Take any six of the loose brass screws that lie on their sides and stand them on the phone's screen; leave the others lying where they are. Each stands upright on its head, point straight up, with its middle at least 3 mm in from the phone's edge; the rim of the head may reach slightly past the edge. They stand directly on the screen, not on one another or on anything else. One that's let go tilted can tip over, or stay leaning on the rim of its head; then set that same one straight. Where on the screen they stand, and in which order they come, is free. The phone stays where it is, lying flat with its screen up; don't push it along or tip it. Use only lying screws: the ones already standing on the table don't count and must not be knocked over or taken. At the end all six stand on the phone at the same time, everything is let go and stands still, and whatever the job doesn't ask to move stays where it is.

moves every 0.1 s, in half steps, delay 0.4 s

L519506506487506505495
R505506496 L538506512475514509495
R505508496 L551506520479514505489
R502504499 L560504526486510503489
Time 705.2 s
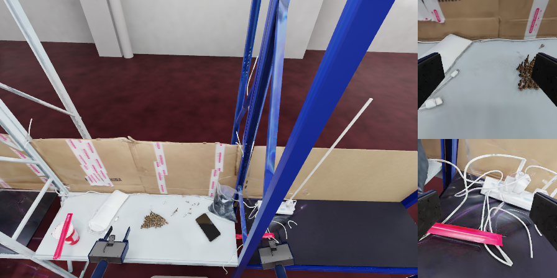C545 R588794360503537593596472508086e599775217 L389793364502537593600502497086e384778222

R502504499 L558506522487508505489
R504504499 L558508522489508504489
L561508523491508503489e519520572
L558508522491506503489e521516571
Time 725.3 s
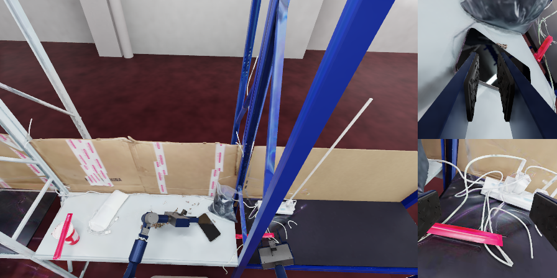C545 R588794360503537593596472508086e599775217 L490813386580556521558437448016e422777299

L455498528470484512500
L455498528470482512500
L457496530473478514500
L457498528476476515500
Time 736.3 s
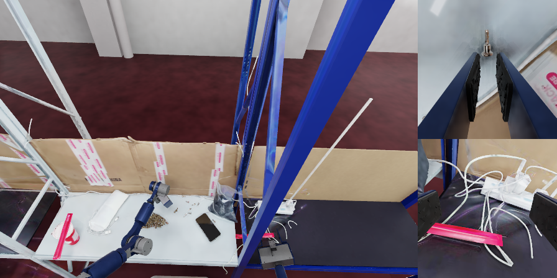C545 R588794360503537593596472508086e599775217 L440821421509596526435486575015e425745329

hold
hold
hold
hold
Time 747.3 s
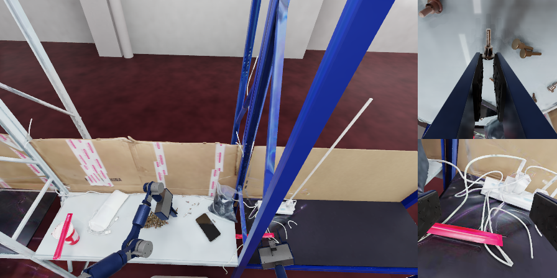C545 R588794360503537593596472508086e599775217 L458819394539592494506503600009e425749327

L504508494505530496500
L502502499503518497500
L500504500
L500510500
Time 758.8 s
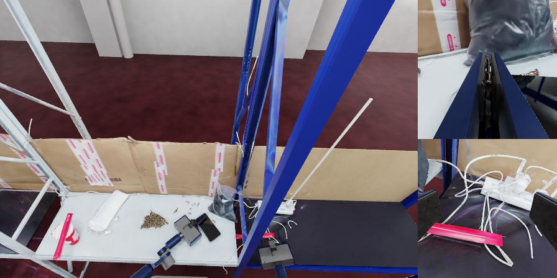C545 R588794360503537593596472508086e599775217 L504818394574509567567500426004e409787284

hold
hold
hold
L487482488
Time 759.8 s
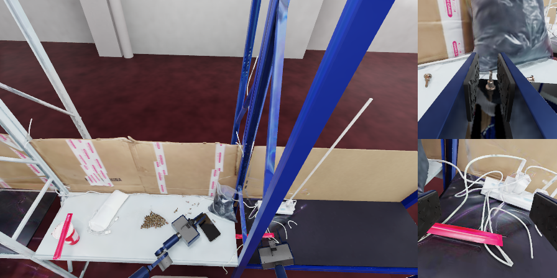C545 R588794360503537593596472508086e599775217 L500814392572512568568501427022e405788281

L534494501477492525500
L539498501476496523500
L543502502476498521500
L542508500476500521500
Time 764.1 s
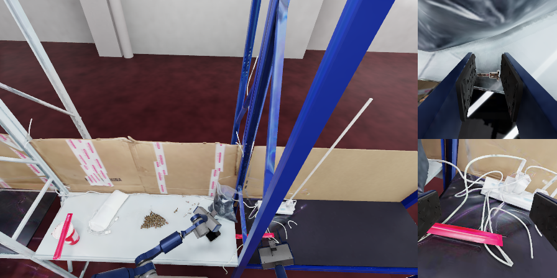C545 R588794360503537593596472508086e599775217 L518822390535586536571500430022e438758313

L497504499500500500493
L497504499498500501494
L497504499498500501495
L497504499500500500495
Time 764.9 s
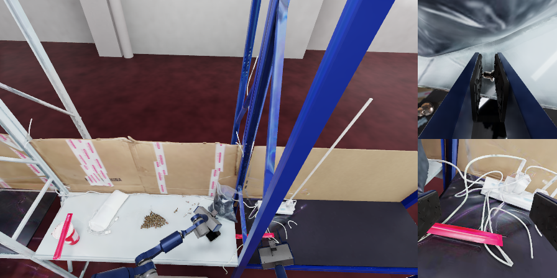C545 R588794360503537593596472508086e599775217 L519822391536586537571500430011e439757313

L497504499
L497504499
L497488499
L497470499
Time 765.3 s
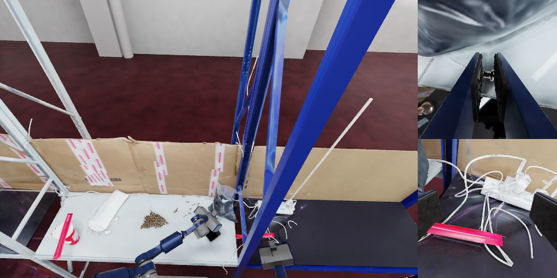C545 R588794360503537593596472508086e599775217 L519822391535586537571501430010e439758313

L500480500
L500496500
hold
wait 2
L494482496503512490500
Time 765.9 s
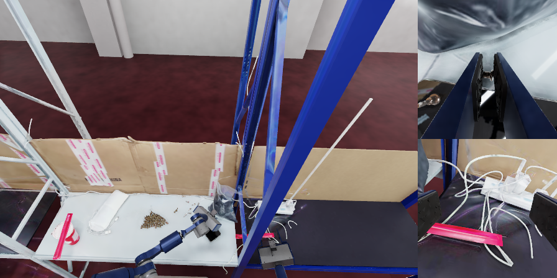C545 R588794360503537593596472508086e599775217 L518820390534587536572501430010e438758313

L490462491509524482500
L474476479511526483500
L462494469510526486500
L452504460507528489500
L444510456506528494500
L457508468506518498500
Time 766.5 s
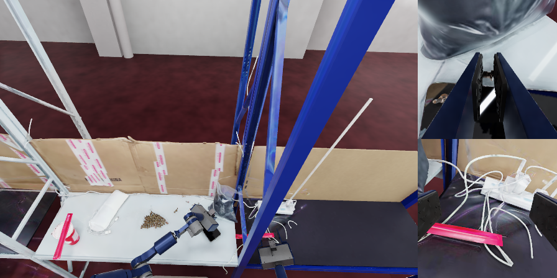C545 R588794360503537593596472508086e599775217 L516815389546582535563499422009e431765311

L459510468503518503500
L453512461500524506500
L458510470500520506500
L466510476499518509500
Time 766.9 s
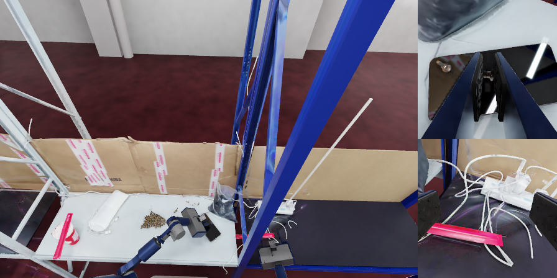C545 R588794360503537593596472508086e599775217 L506816381557577529546500411009e416776306

L471512478497518510500
L474510481497516510505
L483506489498510507500
L489510491496514508500
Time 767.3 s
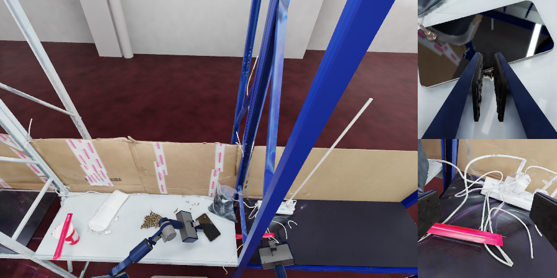C545 R588794360503537593596472508086e599775217 L497819373558579520531502405009e407778306

L491512493495518510500
L492510494495514510500
L495506498496510508500
L499506498
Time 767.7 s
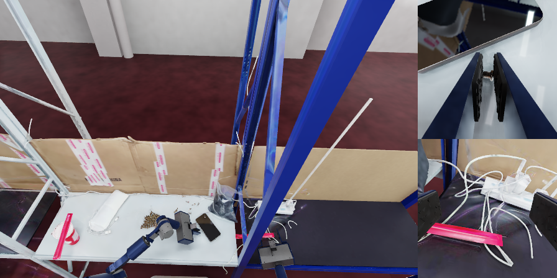C545 R588794360503537593596472508086e599775217 L493820369555583512520501402009e404776309

L500508500
L500510500
L500510500
L500508500
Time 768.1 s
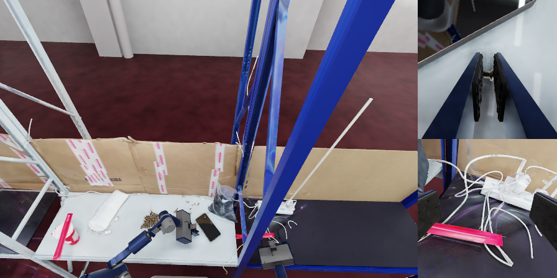C545 R588794360503537593596472508086e599775217 L491822368550586505511499401009e405773314

L499504498
hold
hold
hold
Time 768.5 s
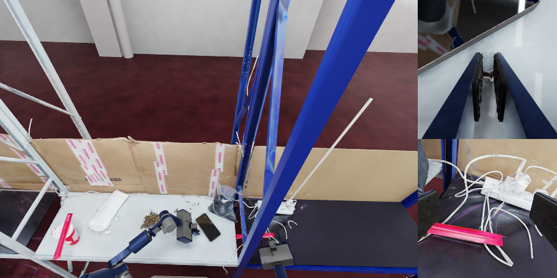C545 R588794360503537593596472508086e599775217 L492822369551586505510500400009e405773315

hold
L497504499
L497504499
L497500499500500500514
L498496501500500500509
L498486501
L500474500
L500484500495484504500
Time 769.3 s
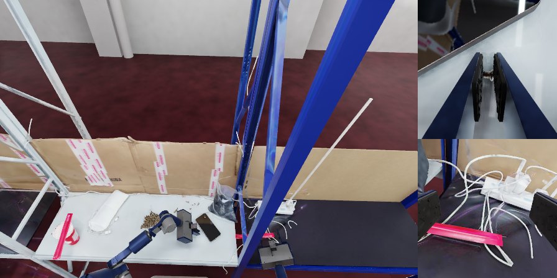C545 R588794360503537593596472508086e599775217 L493822369551586505510500400013e405773314

L501496502492468507500
L501496502492466507500
L499496503490464508500
L499496504490464508500
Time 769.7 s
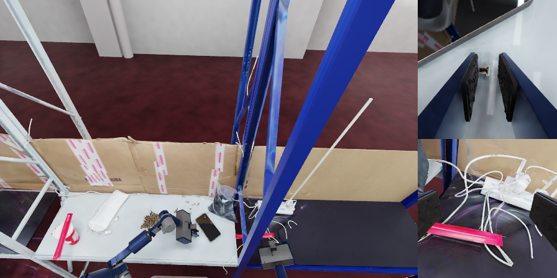C545 R588794360503537593596472508086e599775217 L491822368549587505513498401019e405773314

L501496504491466505500
L499496503491466505500
L499496503491464505500
L499496504491464505500
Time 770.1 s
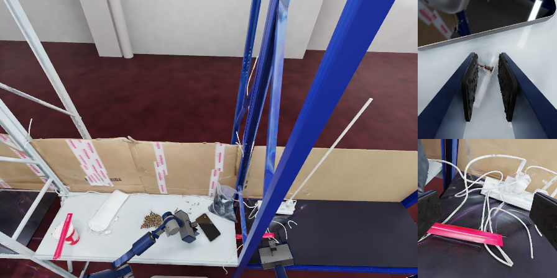C545 R588794360503537593596472508086e599775217 L491820369542590511539493408019e410773313

L499496504491464505500
L499496504491464505500
L499496504491466503500
L499496504491466503500
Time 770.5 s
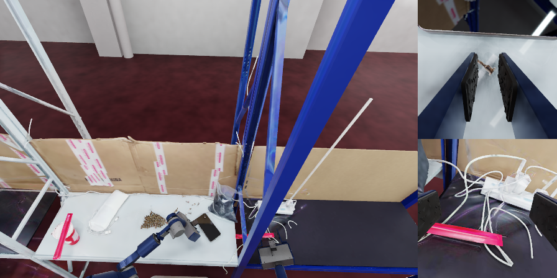C545 R588794360503537593596472508086e599775217 L490820370534593515563489423019e417772311

L499496504489464506500
L499496504489464506500
L499498504489466504500
L501498504489466504500
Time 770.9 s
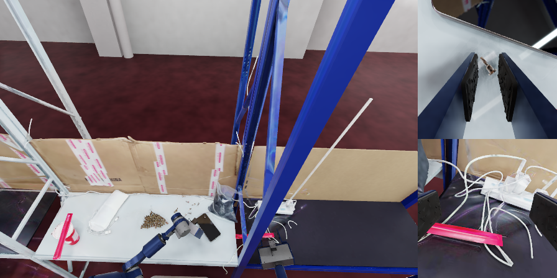C545 R588794360503537593596472508086e599775217 L490820370526595516582487444019e424770310

L499500504489466506500
L501500504489466506500
L501502502489464506500
L501502502490466508500
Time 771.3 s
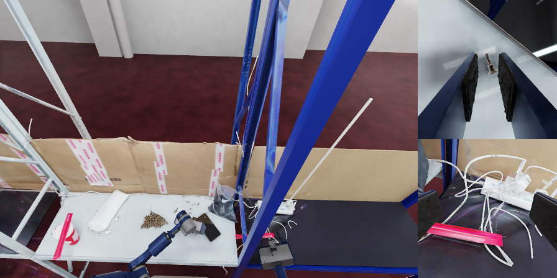C545 R588794360503537593596472508086e599775217 L489820371518598513595487471019e430766310

L501504502490466508500
L503500503495480504500
L501498502
L500498500
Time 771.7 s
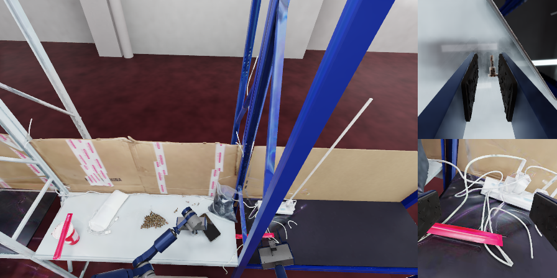C545 R588794360503537593596472508086e599775217 L489821371509599508600491499019e436761312

hold
hold
hold
L509502507500512500500
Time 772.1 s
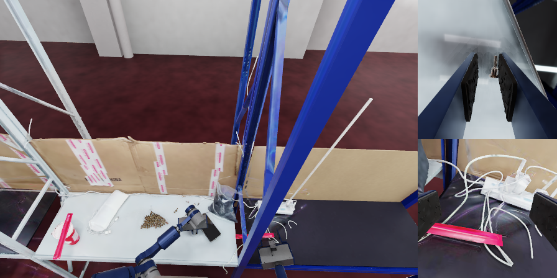C545 R588794360503537593596472508086e599775217 L488822371505600505599495511019e439756313

L517502513499522498500
L515500512501516497500
L506504506
L503510501
L500512500
L500508500
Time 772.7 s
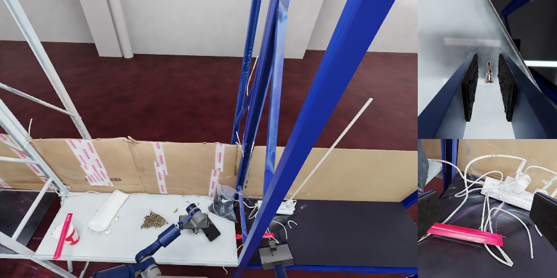C545 R588794360503537593596472508086e599775217 L490822373506600505600494502019e439754315

L502508499
L502510499
L500510500
L500506500
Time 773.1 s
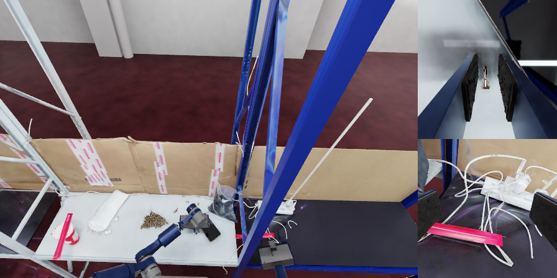C545 R588794360503537593596472508086e599775217 L491824373507600505600493500019e439754315

hold
hold
hold
hold
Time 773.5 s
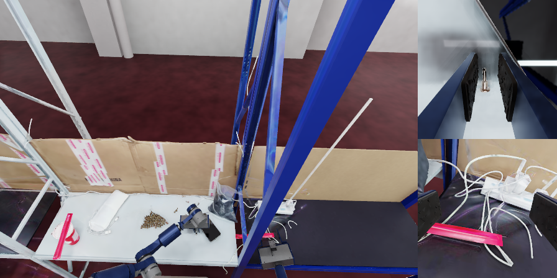C545 R588794360503537593596472508086e599775217 L491824374507600505600493500019e440753316

L499502498
L498502494
L497502492
L498502494
L499502496
hold
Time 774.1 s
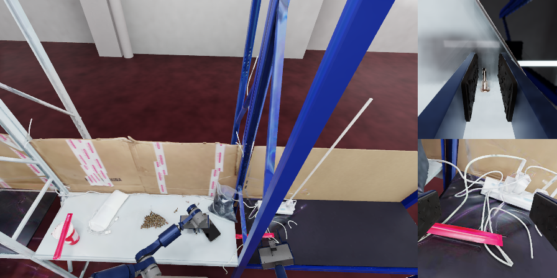C545 R588794360503537593596472508086e599775217 L491824374507600506600493500019e439754315

hold
hold
L499488498
L501472497
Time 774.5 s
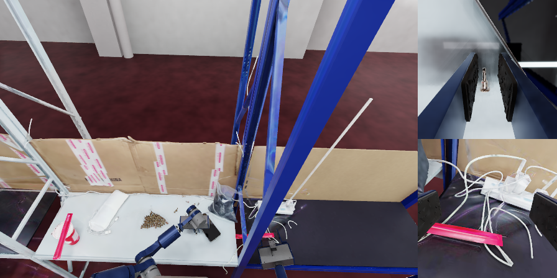C545 R588794360503537593596472508086e599775217 L491824373507599507600493500019e439755314

L501486497
L500504500
L500510500
L500510500
L500510500
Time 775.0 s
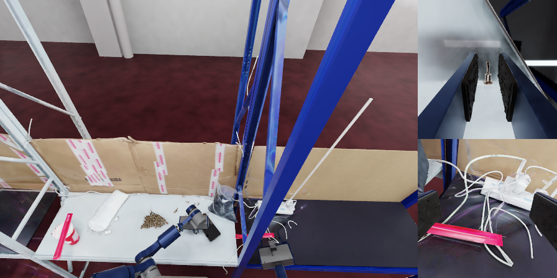C545 R588794360503537593596472508086e599775217 L490823372507600506600493500018e439755314

L500510500
L500504500
hold
hold
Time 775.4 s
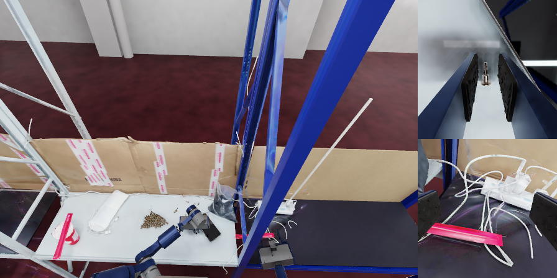C545 R588794360503537593596472508086e599775217 L491824372507600506600493500018e439755314

hold
L500500500500500500495
L500500500500500500495
L500500500500500500492
L500500500500500500492
L500500500500500500495
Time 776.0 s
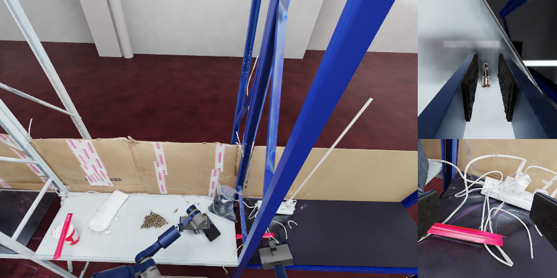C545 R588794360503537593596472508086e599775217 L491824372507600506600493500017e439755314

L500500500500500500495
hold
hold
hold
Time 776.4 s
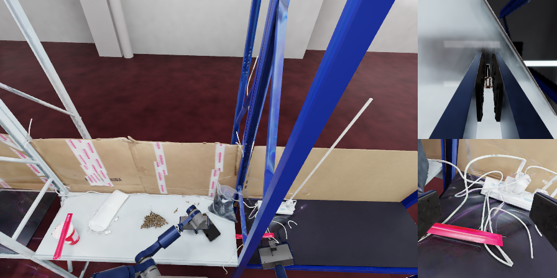C545 R588794360503537593596472508086e599775217 L490824372507600506600493500005e439755314

L500500500500500500505
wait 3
L500484500
L497470499
L501472502509508490500
L505480502519516483500
L507486502523516481500
L510488503523516481500
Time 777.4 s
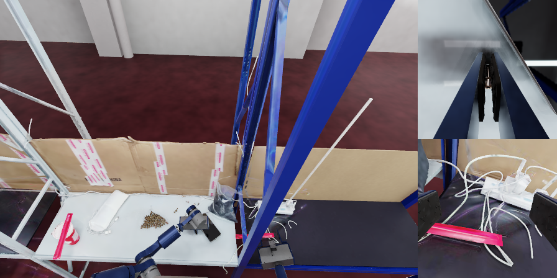C545 R588794360503537593596472508086e599775217 L490823372507600506600493500004e438757313

L514486504523516481500
L516488503524516483500
L518488504526516483500
L519488506526516483500
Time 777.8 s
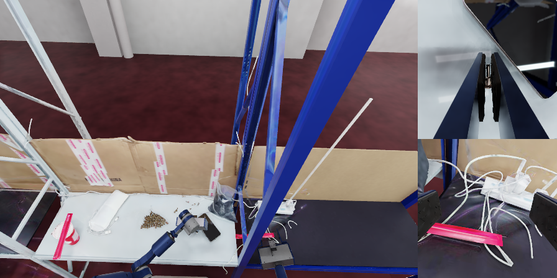C545 R588794360503537593596472508086e599775217 L492818373520596518598482487004e433766307

L519492506526516484500
L522492507527514486500
L523492507527512486500
L524492509529514486500
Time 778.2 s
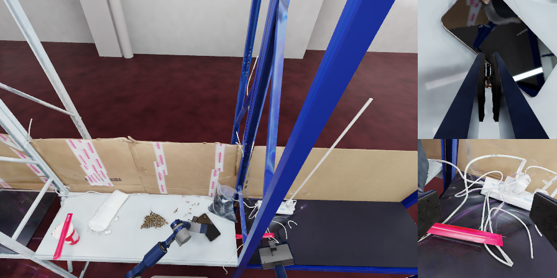C545 R588794360503537593596472508086e599775217 L496815374536588532592473471004e425776300

L524494509529514486500
L523496507530512488500e479520457
L523498507530510489500e485518452
L525498504530510488500
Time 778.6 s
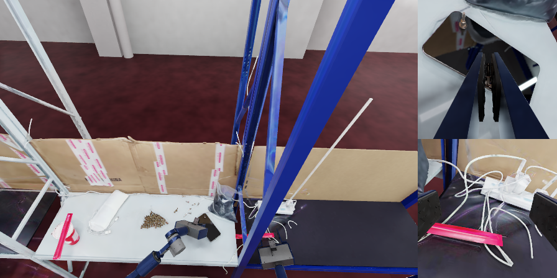C545 R588794360503537593596472508086e599775217 L502812376550574545584471455004e417782293

L521500505531510487500
L519502506532508489500
L520502504532508489500
L516504503530506489500
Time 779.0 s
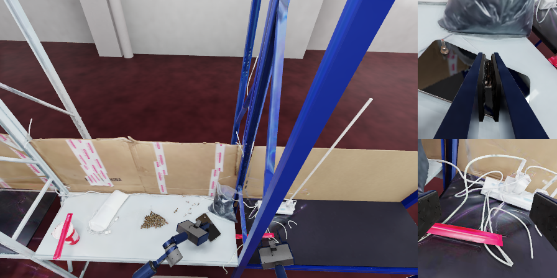C545 R588794360503537593596472508086e599775217 L508810378561557555577475441004e412786285

L510502503520504495500
L507506502516502497500
L508504504523502492500
L507504502521502493500
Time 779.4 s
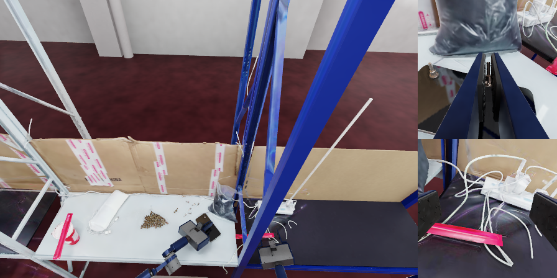C545 R588794360503537593596472508086e599775217 L512811379569537562571484431004e409789279

L506502500519502493500
L504506501521502493500
L504508501523502494500
L502504499511500496500
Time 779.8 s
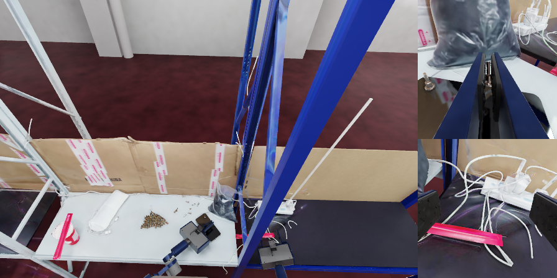C545 R588794360503537593596472508086e599775217 L513812380572523566569492428004e412789274

hold
hold
hold
hold
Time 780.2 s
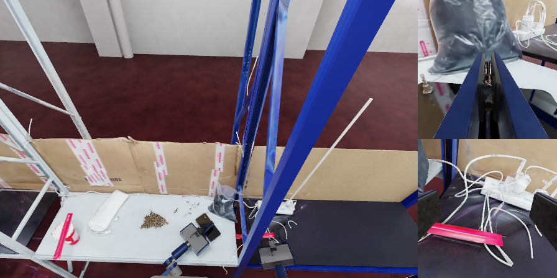C545 R588794360503537593596472508086e599775217 L514814380573511567568500426004e417788270

L500504500
L501510502502502499500
L501510502
L498508501
L500510500
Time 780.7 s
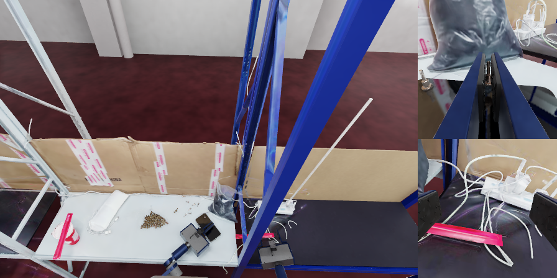C545 R588794360503537593596472508086e599775217 L514814380573511567568500427004e418787270

L500510500
L500506500
hold
hold
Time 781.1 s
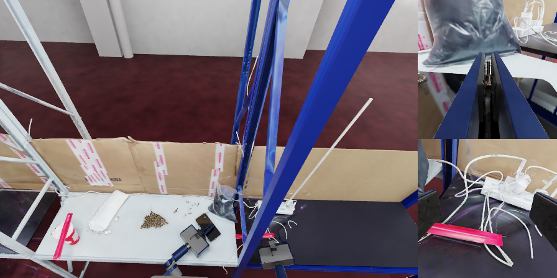C545 R588794360503537593596472508086e599775217 L514817379574510567567500426004e418787270

hold
hold
L500500500501500502514
L500500500501500502512
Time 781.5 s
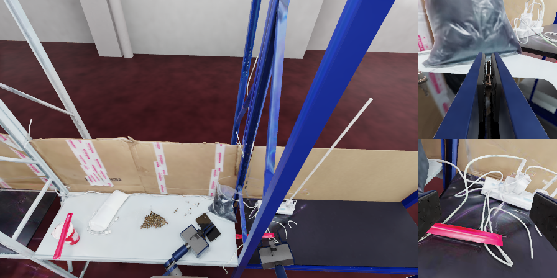C545 R588794360503537593596472508086e599775217 L514817379574509567567500426004e418787271

hold
hold
hold
hold
L485484488
